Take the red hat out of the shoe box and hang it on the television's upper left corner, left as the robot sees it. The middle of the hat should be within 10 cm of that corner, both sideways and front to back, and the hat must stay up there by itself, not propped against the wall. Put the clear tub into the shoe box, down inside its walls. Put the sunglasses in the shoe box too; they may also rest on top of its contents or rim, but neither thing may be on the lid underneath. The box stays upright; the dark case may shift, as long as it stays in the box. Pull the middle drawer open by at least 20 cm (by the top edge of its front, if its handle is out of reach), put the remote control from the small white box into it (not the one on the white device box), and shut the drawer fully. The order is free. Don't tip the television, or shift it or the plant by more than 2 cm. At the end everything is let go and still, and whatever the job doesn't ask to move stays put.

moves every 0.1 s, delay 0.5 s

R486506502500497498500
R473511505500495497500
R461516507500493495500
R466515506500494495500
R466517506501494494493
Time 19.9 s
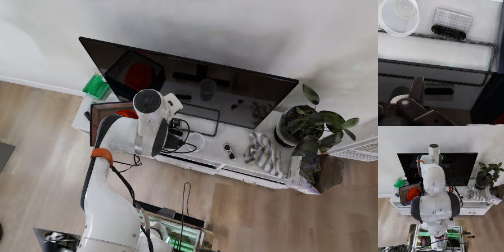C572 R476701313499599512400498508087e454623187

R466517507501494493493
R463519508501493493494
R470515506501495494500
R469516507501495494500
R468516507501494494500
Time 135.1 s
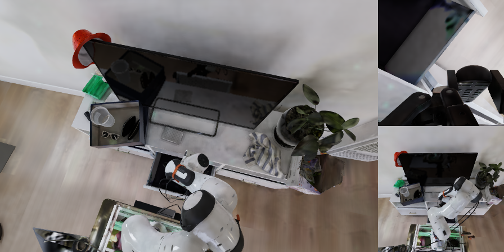C572 R477818276453588492422455456033e518661226

R502539488489512487490
R502544491489513487490
R503544495490512487490
R503548496490512487490
R503551497490512486490
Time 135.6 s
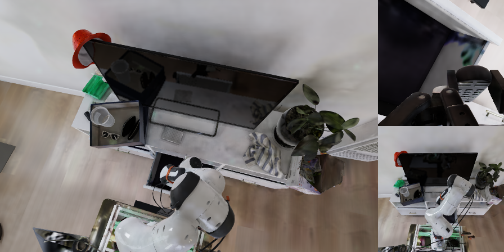C572 R478829266464592483412460475033e511663240

R504550498490512487490
R504552498490512487490
R503553498490512486490
R504552497490511486490
R504554497491510487490
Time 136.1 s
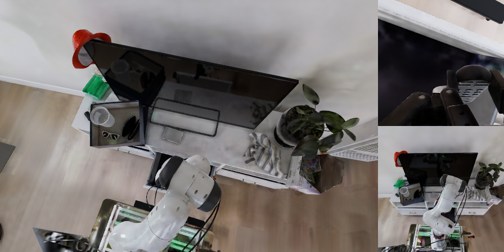C572 R476843259473593474405470493033e501673256

R503555498491510488490
R504556498492509489490
R505546500493507491490
R505547501494506492490
R505549502495505493490
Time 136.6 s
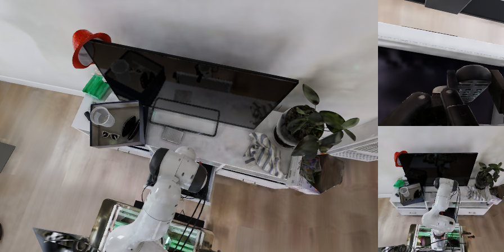C572 R476859255481592465402483510033e491688268

R505551502495504493490
R505555503496503494490
R505558503497502495490
R504558504498501496490
R505544505499500497490
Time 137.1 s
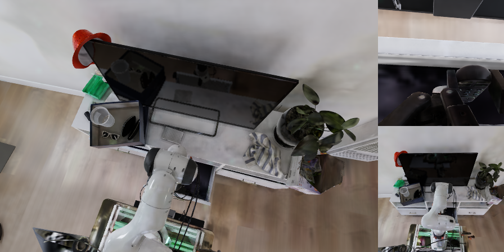C572 R475875252485590459402494521033e483705272

R505540505499500497490
R505535506
R505532506
R504530506
R504526504
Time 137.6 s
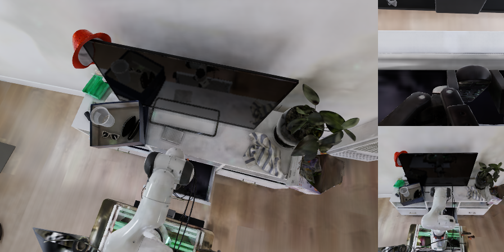C572 R475892251487589456403498524033e480721272

R504521504
R504517504
R504515504
R504514504
R503514503
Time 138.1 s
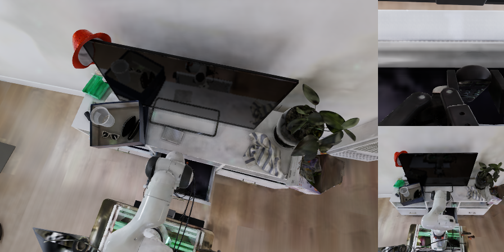C572 R475902252487589457403498525033e479732269

R503514502
R503512502
R503509502
R503507503
R503505503
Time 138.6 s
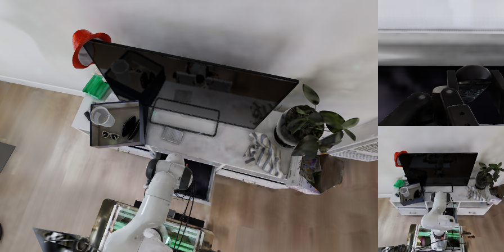C572 R475907252487589457403498525033e478736267

R503503503
R503503502
R503502502
R503502501
R502502501
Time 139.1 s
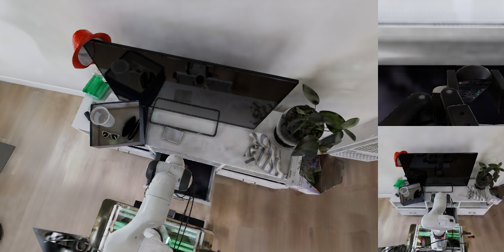C572 R475910252487589457403498525033e478739266

hold
hold
hold
hold
hold
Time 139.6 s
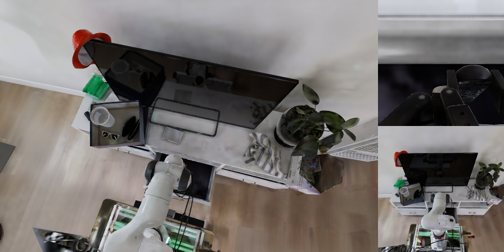C572 R476910253489589456403500525033e477740266

hold
hold
hold
R499499500500500501514
R499499500500500501514
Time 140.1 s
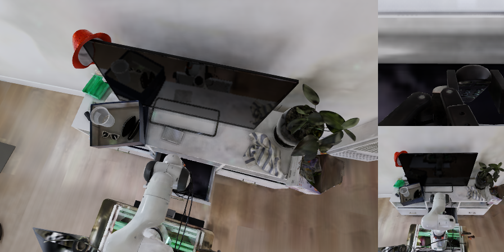C572 R476911252490589456403501524033e476740266

R499499500500500501514
R499499500500500501507
hold
hold
hold
hold
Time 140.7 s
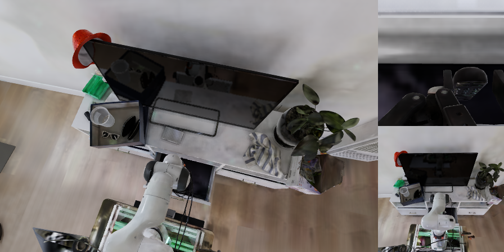C572 R476911252490589455403501524043e476740266

hold
hold
hold
hold
hold
hold
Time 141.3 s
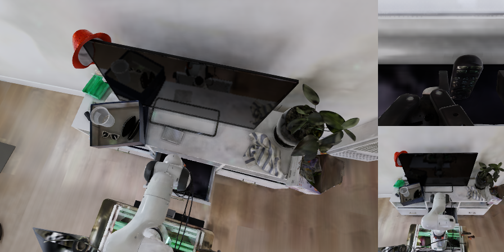C572 R476911252489589455403501525047e476740266

hold
R501483501502500499500
R501466502503500499500
R501450503505500498500
R501438502505500498500
R500432501505500498500
R500429499505500498500
R497433491506500498500
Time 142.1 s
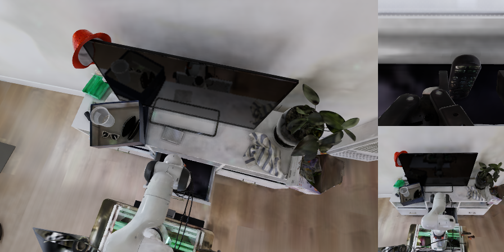C572 R476910253489589456403500524047e476738266

R495438483506500498500
R491454469505500499500
R488470460504500499500
R487483455504500499495
R487491454504500499495
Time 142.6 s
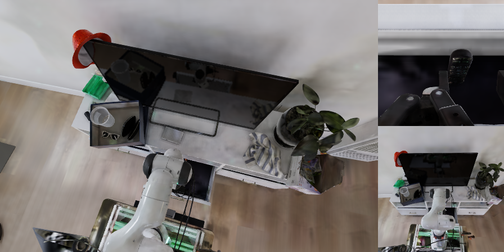C572 R477893255490592461403500524047e478723272

R489502460504500499500
R491512467504500499500
R496524481504501498500
R499532491503501498500
R502538500503501498500
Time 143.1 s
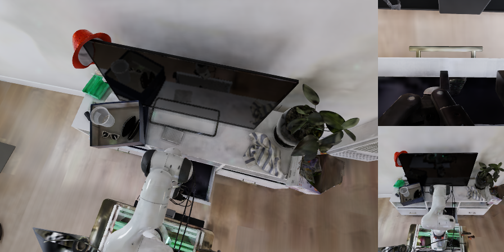C572 R473880244491593465403500524044e478713273

R504542506503501498500
R504534507503501498500
R504525504
R505516509503501498500
R507510515504501498500
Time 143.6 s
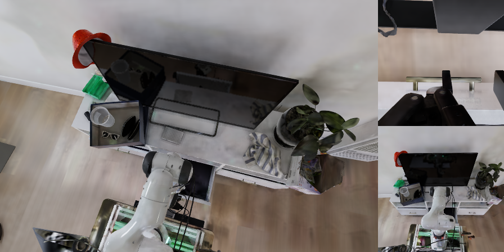C572 R470884232491593466403499524042e478719273

R508507521505501498500
R509506523506501498500
R511505532509500497500
R514504543512500496500
R515504545513500496500
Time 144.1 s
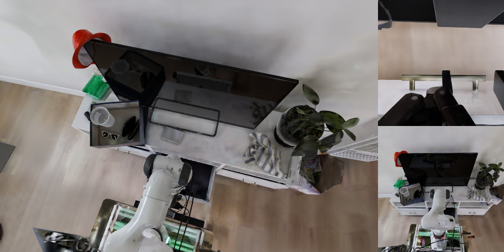C572 R470891234491594467403500524042e478726271

R517504554515500495500
R519503560516500495500
R517503554514500495500
R518502557515500495500
R518502559516500495500
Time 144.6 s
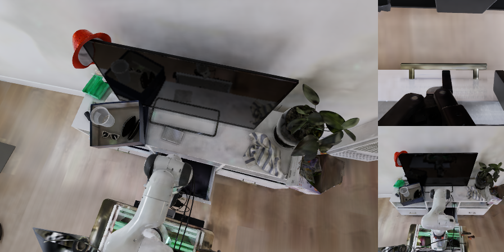C572 R472892240492596472403499524042e478726271

R517502552514500495500
R517502554515500495500
R518502556516500495500
R516502550515500495500
R517502553516500495500e497511497
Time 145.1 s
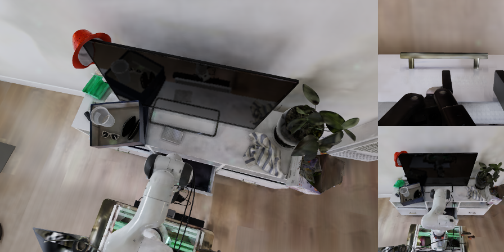C572 R475893254496599485403499524042e479726271

R518503556516500495500
R515504549515500495500
R515504550515500495500
R514504548514500496500
R513504544513500496500
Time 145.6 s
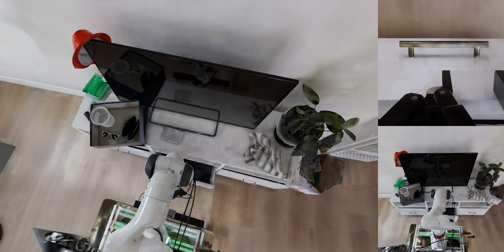C572 R479892269499600498403499524042e479726270

R510504537511500497500
R509503532510500497500
R508503529508500498500
R506503523507500498500
R505503522506500498500
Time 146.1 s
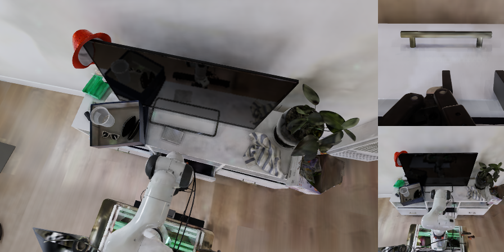C572 R483893283502599510403500524042e479728270

R505503521506500498500
R505503520506500499500
R505503521505500499500
R505503521505500499500
R505503522505500499500
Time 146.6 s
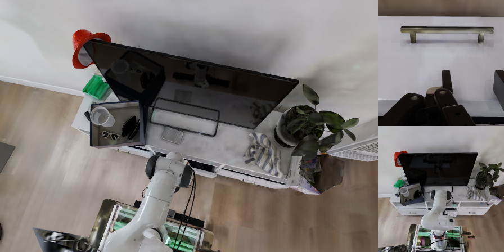C572 R486893290504599515403500524042e479729270

R504503519504500499500
R503503516504500499500
R502503513504500499500
R502503511504500499500
R502503510503500499500
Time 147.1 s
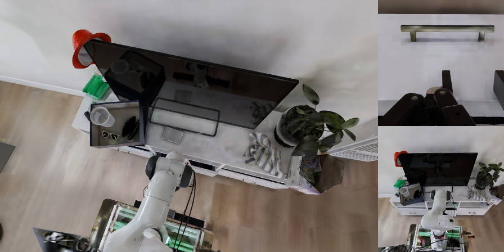C572 R486893293504598517403500524042e479730269

R502503510503500499500
R501503510503500499500
R501502508503500499500
R501501505
R500500503
R500499503
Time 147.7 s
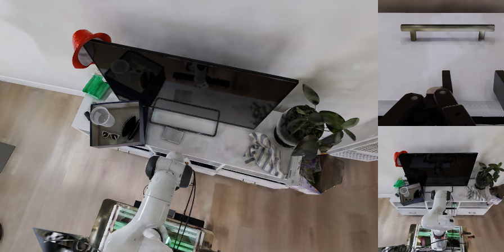C572 R487893295505598518403500525042e479730269

R500498503
R500498503
R500498503
R500498503
R500498503
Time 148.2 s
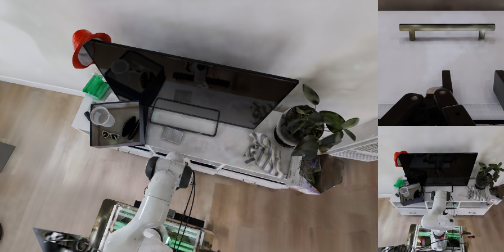C572 R487894297505598520403500525042e479732269

R500498503
R500498503
R500498503
R499498497
R497498492
R495497484499500500500
R493497477498500501500
R490494463494500502518
R487493449490500503518
R484484439487500504528
R483474435485500504518
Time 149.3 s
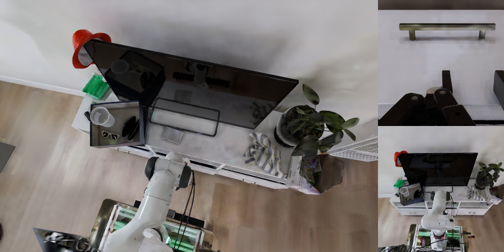C572 R487894297506598521403500525042e478732269

R485458441485500504518
R487446447485500504508
R489436451485500504514
R489431452485500504506
R490446456486500503506
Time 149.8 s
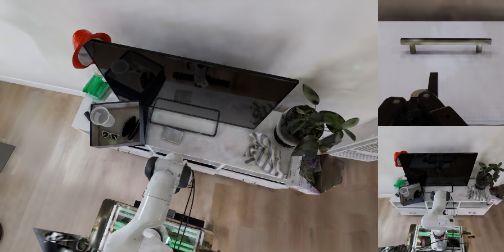C572 R485893290505598519403500525068e478730269

R491462459488500503500
R493477463489500502500
R494487465491500502500
R494493467491500502500
R495494470492500502500
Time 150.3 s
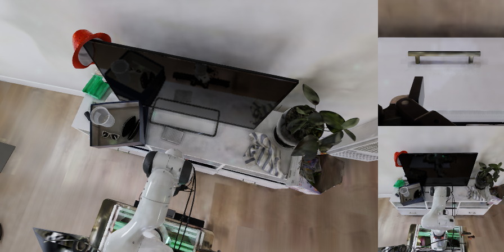C572 R483879283503599512403500525087e479716273

R496494475493500501500
R497494484495500501500
R498495491
R499497497
hold
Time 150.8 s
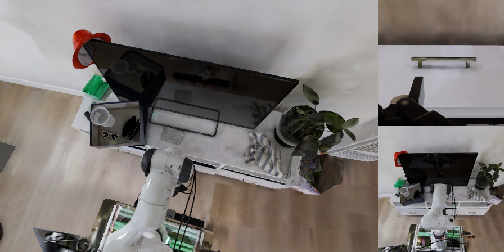C572 R482872278502600507403500524087e479708274

R501502502
R501503502
R501503502
R501503502
R501503502
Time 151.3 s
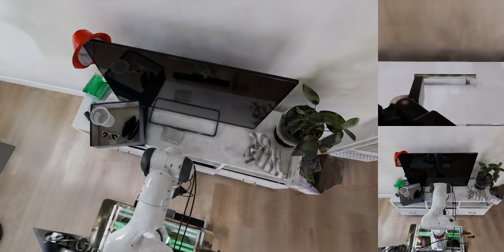C572 R481870272500600501403500525087e479705274

R501503502
R501503502
R500503502
R500503501
R499503500
R499503499
R499503499
R499502500
hold
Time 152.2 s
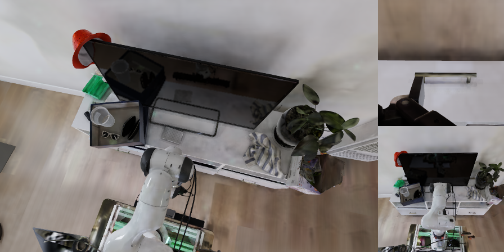C572 R481870273501600501403500525087e479705274

hold
hold
hold
hold
hold
hold
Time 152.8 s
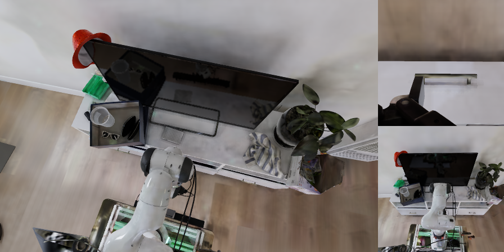C572 R481871273501600501403500524087e479706274

hold
hold
hold
hold
hold
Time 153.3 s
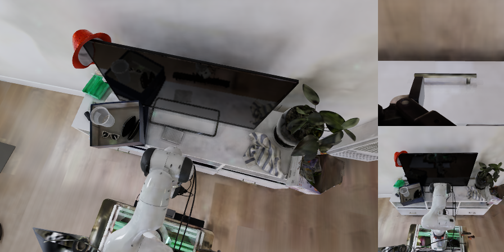C572 R481871273501600501403500524087e479706274

hold
hold
hold
hold
hold
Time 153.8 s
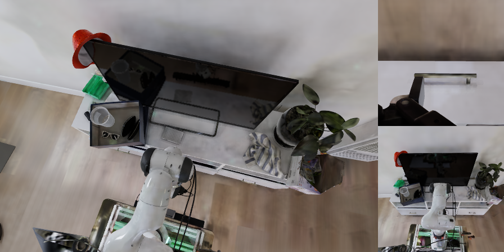C572 R481871273501600501403500524087e479706274

done
